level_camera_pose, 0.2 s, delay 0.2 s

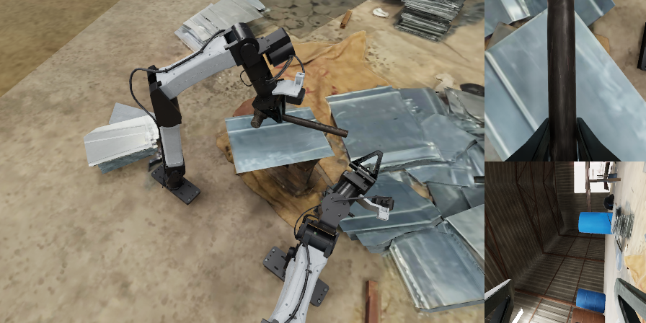R 326 546 373, 69 -31 65, 21 95 23, 85. L 111 559 544, 47 86 -20, -39 0 -92, 21. Camera 886, 0 82 57, 100 0 0
R581637343569469565521595523085 L528640386547586480461500408021

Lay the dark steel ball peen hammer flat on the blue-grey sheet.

R581636343569468565521595524085 L527642388549585479460501408000
